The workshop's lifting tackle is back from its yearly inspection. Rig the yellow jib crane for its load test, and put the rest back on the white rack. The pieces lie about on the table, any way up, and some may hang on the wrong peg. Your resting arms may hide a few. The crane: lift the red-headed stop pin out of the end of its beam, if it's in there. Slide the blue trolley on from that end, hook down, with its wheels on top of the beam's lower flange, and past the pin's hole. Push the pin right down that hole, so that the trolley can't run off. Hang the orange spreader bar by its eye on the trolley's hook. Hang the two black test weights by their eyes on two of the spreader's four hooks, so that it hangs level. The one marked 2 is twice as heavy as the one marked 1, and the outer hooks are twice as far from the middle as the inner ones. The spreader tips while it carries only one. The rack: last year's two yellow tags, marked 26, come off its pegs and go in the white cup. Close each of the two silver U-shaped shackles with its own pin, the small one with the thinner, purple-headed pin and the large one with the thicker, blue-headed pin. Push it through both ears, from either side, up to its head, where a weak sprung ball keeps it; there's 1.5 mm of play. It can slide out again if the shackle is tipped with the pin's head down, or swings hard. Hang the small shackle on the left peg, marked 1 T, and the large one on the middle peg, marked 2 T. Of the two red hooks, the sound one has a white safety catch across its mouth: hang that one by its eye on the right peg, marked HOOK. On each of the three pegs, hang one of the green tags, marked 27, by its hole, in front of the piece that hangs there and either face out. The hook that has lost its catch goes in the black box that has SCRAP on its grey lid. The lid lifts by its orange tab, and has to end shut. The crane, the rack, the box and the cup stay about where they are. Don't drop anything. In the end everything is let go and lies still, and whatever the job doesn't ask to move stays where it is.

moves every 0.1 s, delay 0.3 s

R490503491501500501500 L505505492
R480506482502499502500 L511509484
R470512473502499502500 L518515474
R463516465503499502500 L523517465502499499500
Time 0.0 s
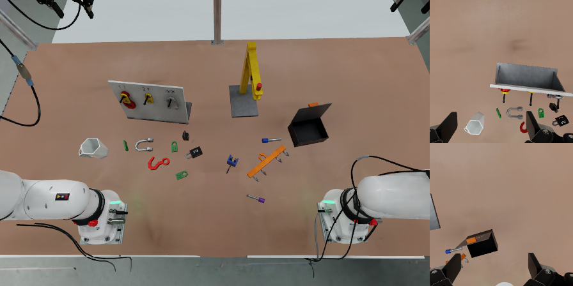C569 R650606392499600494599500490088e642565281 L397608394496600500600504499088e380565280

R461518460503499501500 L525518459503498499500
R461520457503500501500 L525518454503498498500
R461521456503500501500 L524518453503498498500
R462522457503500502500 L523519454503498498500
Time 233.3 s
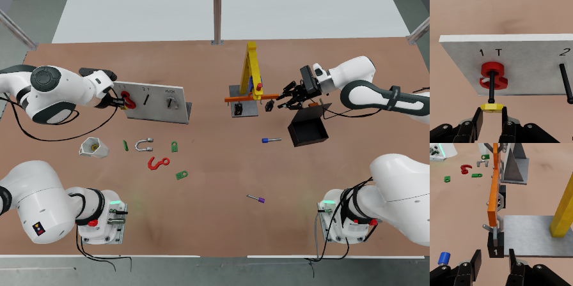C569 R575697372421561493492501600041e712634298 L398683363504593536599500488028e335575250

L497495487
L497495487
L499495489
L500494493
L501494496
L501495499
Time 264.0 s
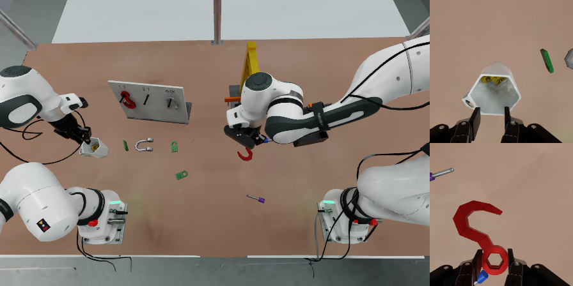C569 R540696323504599490418509557037e640575303 L361696324499597478600500495035e321591233

R519485528506487504490
R523484529506485505490
R513483526505488506490
R513483526504488507490
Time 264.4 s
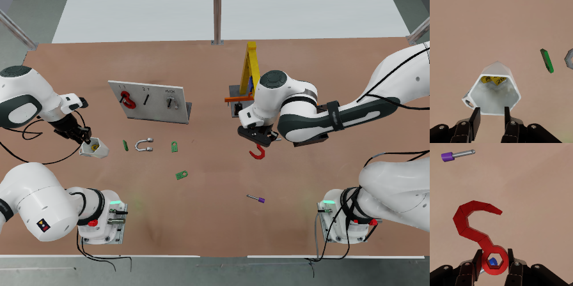C569 R551696325506599491412510546037e648573300 L361696324499597478600500495035e321591233

R514483526503487507490
R519483528503485507490
R510481526503489508490
R511482527503489509490
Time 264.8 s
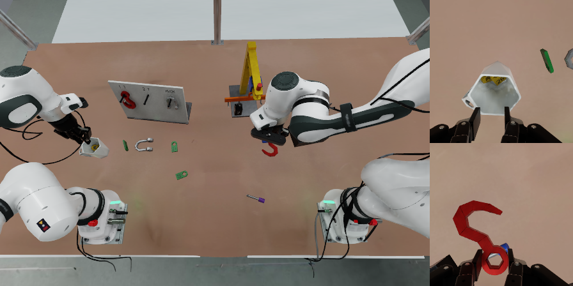C569 R562698328510599494407511535037e654573298 L361696324499597478600500495035e321591233

R513483528503487509490
R519484530504485509490
R511483528503489509490
R513484529504489509490
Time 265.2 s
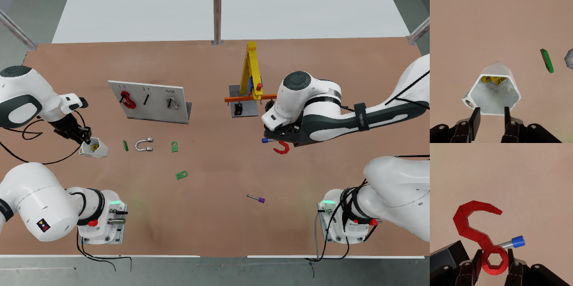C569 R573699331512599495403512522037e663575297 L361696324499597478600500495035e321591233

R515485531504487509490
R521487533505485508490
R512485531505489509490
R514487532505488509490e545527494
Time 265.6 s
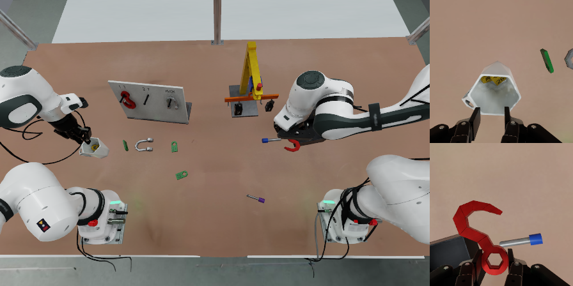C569 R585701334512599496401512507037e674578294 L361696324499597478600500495035e321591233

R516488534506486509490
R522491536506484508490
R526494537506484509490
R527496537506484509490
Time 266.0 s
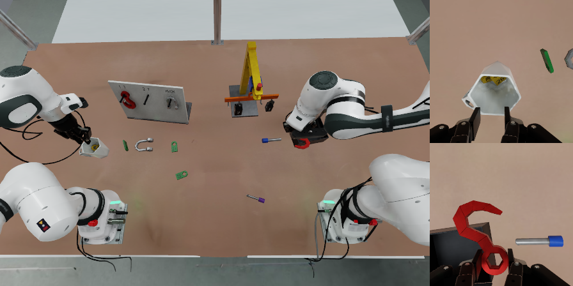C569 R595703337512599498401512492037e683582291 L361696324499597478600500495035e321591233

R523496537506486509490
R513494533506490509490
R507493533506491509490
R504492533506492508490
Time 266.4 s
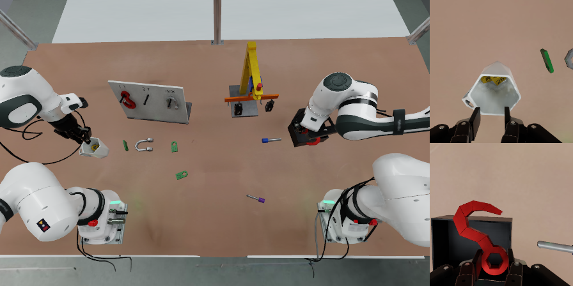C569 R608706340511599501404511474037e691586286 L361696324499597478600500495035e321591233

R503492534507493508490
R502492534507494508490e522522495
R498490532507496508490e520521496
R496490531507497508490
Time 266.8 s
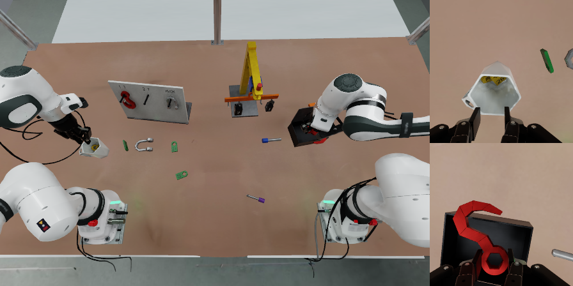C569 R614708342510599502407510464037e697589282 L361696324499597478600500495035e321591233

R496490531506498508490
R497490531506498508490
R498490532507498508490
R498490532507498508490
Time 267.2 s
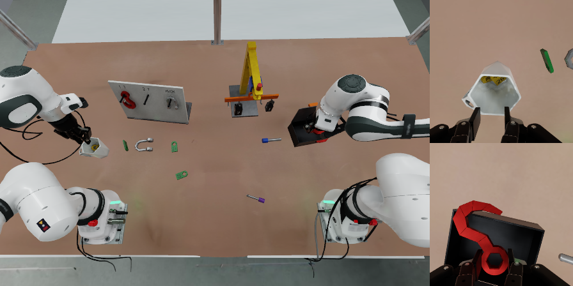C569 R616710343509600503409509459037e699591281 L361696324499597478600500495035e321591233

R497490531507498508490
R495489530507499508490
R493488529507500507490
R491487529507501507490
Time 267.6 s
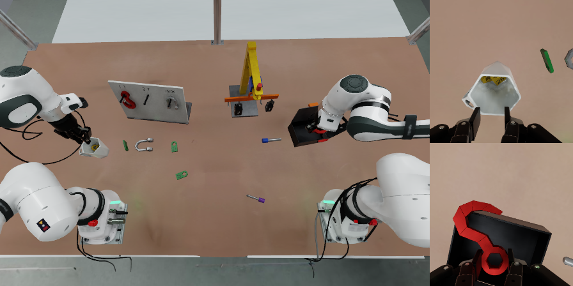C569 R618710344509600503411509456037e700592280 L361696324499597478600500495035e321591233

R491487529507502507490
R491487530507502507490
R491487530507502507490
R491487530507502507490
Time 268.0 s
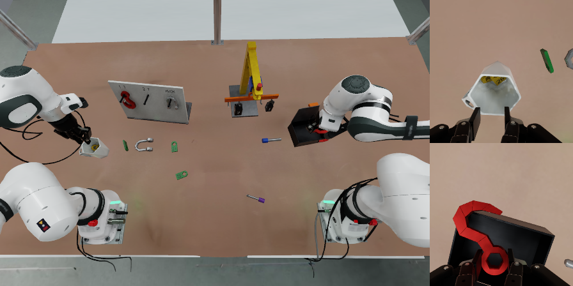C569 R619711344509600503411509455037e701593279 L361696324499597478600500495035e321591233

R491487530507502507490
R491487530507502507490
R493488526505502506490
R496491519503502505490
R497495511502502503490
R498498506
R499499504
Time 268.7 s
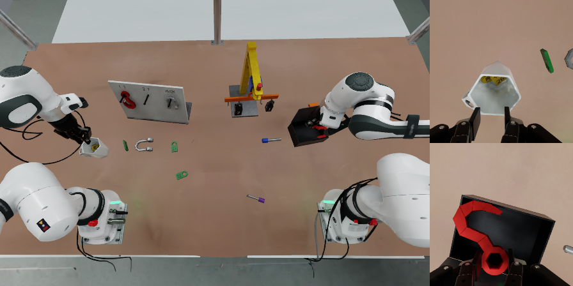C569 R617708349504600508411507456037e702594279 L361696324499597478600500495035e321591233

R500499504
R500499504
R500499504
R500499504
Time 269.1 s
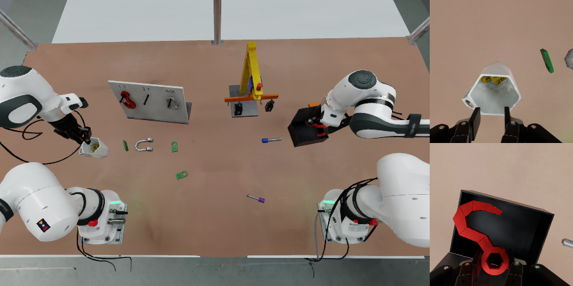C569 R617708350502600508410505456037e704596279 L361696324499597478600500495035e321591233

R500499504
R500499504
R500499503
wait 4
R497506501
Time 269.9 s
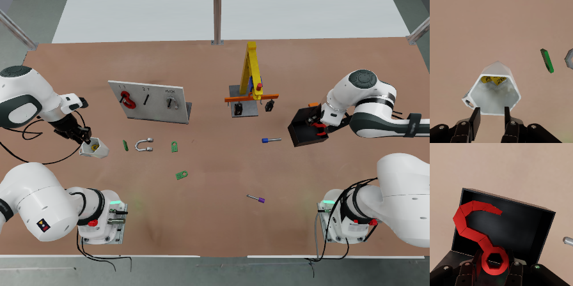C569 R617707351502600509410506457037e704596279 L361696324498597478600500495035e321591233

R495511503
R495520502
R496527501
R497531501
R498533502
R500529502
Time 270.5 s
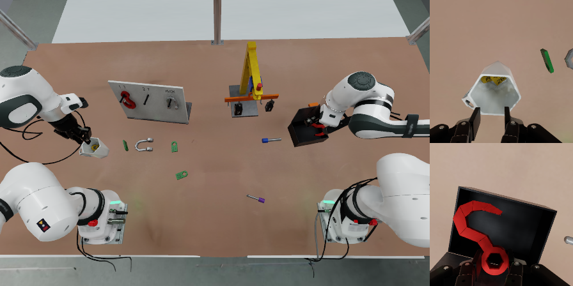C569 R616712351500600509410504457037e704597282 L361696324498597478600500495035e321591233

R501525503
R502518503500499497490
R502513503500499497490
R502509503500499497490
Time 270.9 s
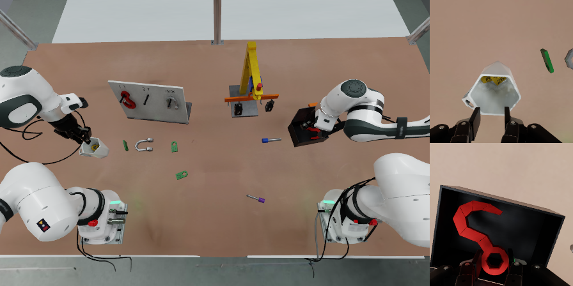C569 R615721351499600508410503457037e703600287 L361696324498597478600500495035e321591233

R502506502501499497490
R502504502501499497514
R502503501501500497510
R503502501501500497510
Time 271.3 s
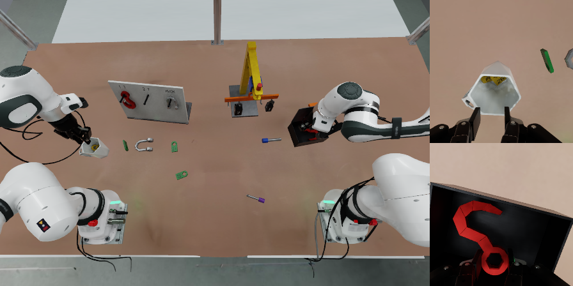C569 R615724351499600508410503457037e703601290 L361696324498597478600500495035e321591233

R503502501500500497505
R503502500500499497500
R503502500500499497500
R502502500500499497500
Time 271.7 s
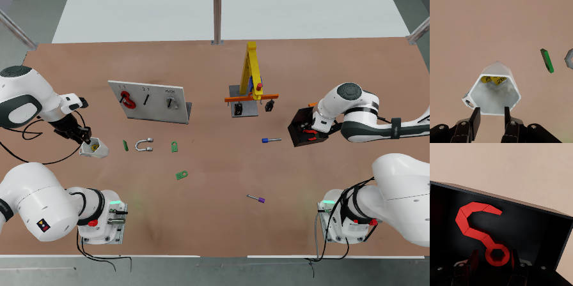C569 R615724352499600508410503457047e703601290 L361696324498597478600500495035e321591233

R502502500500499497500
R502502500500499497500
R502502500500499497500
R503502500500499497500
R503497499500499497500
R503493499500500497500
R503482498
R503471497
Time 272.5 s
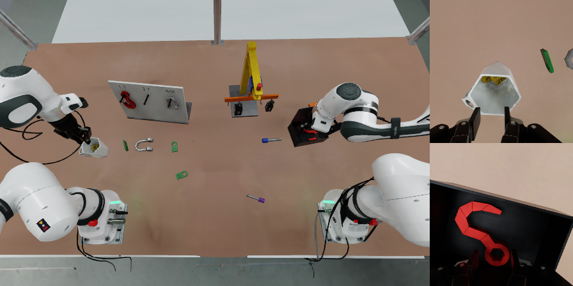C569 R615724352500600508410503457047e702601291 L361696324499597478600500495035e321591233

R505464495
R510462493499500497500
R512467489498499497500
R512473486498499497500
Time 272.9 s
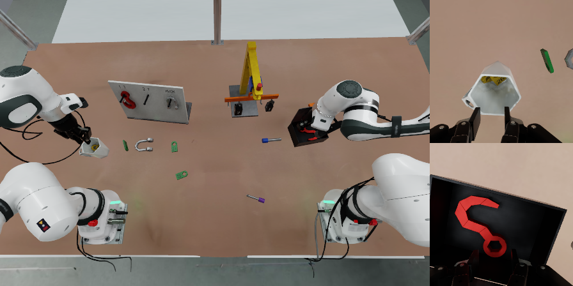C569 R612718354499599510410503457047e702599289 L361696324499597478600500495035e321591233

R511484486497498497500
R509492486497498497500
R508497487497498498500
R507498488497499498500
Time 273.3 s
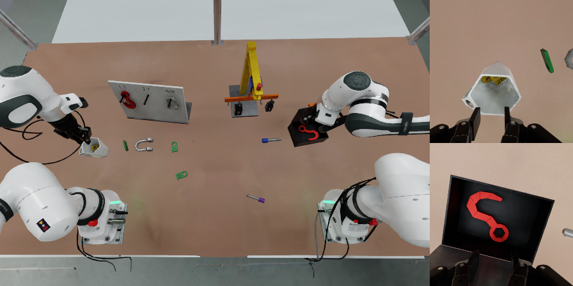C569 R613709354500599511409505458047e702596284 L361696324499597478600500495035e321591233

R507498489497499498500
R507498489497499498500
R507497489497499498500
R507497489497499498500
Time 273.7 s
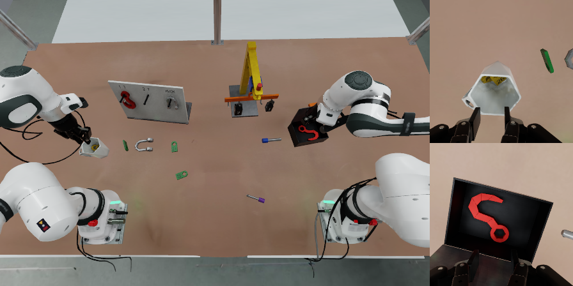C569 R613709353501599511410505457047e702596282 L361696324499597478600500495035e321591233

R507497490497499498500
R507498490497499498500
R507498490497499498500
R507498490497499498500
R507498490497499498500
R506489493499501498521
R503481498503503499521
R508465494502505499520
R514453487500508500508
R517444490497510501500
R516438496496511503500
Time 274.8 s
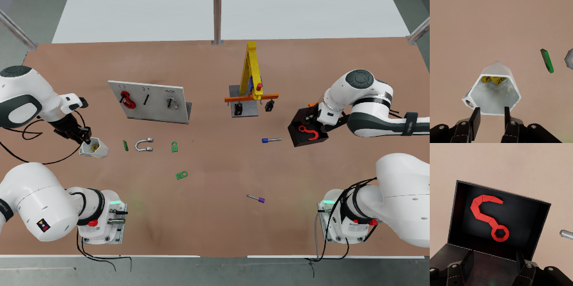C569 R614705353502599512409507458068e702594279 L361696324499597478600500495035e321591233

R507450514495511504500
R500461531494511505500
R495473537494509505500e498506530
R490487539494508504500e492503541
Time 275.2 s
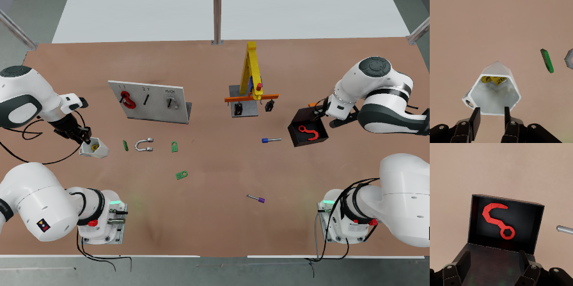C569 R618689350505600508405508469068e702592272 L361696324499597478600500495035e321591233

R487497538494506503500
R490502529495506502500
R492506526496506500500
R494506523497506499500
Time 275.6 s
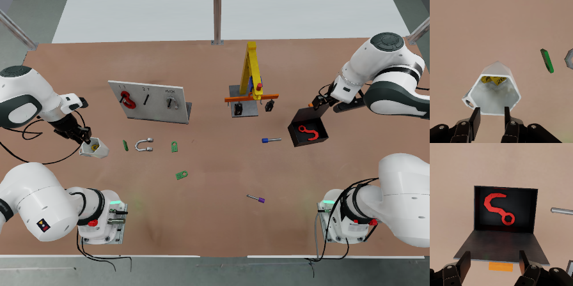C569 R617683359501600505403502476068e702593275 L361696324499597478600500495035e321591233

R496506520497505499500
R497508516498504499500
R499509512499504499500
R499510509499503500500
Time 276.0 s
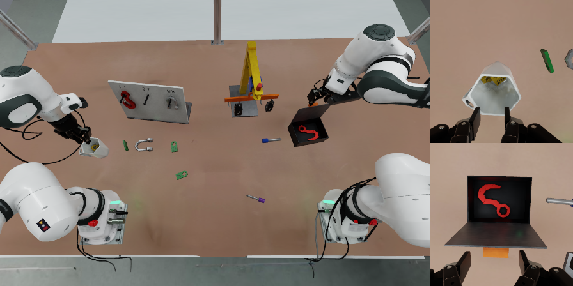C569 R614685365499600501402500479068e700593283 L361696324499597478600500495035e321591233

R500509508500503500500
R500510508
R500511508
R500509508
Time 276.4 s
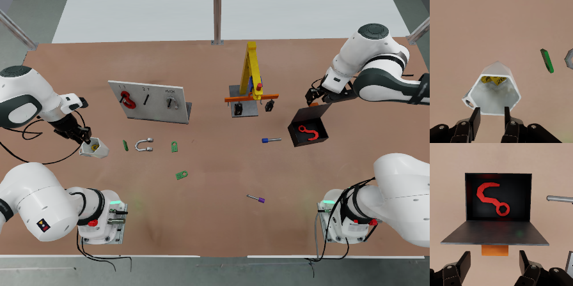C569 R614687366500600499402499479068e699593286 L361696324499597478600500495035e321591233

R500508508
R500507508
R500506508
R500506508
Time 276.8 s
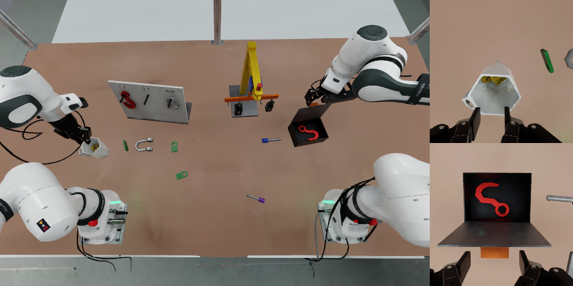C569 R614689366499600499402499480068e699593286 L361696324499597478600500495035e321591233

R500505508
R501505508
R501505508
R501505508
R501504508
R501504508
R501504508
R501503507
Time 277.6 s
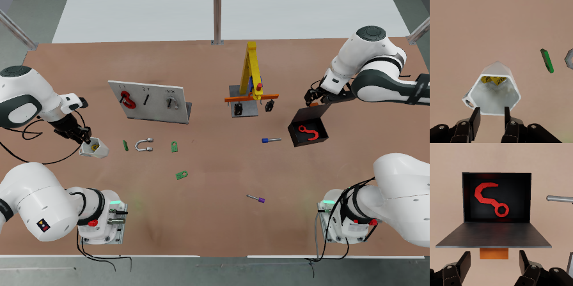C569 R614690366499600498402498480068e698593287 L361696324499597478600500495035e321591233

R501503507
R501502507
R501502507
R501502507
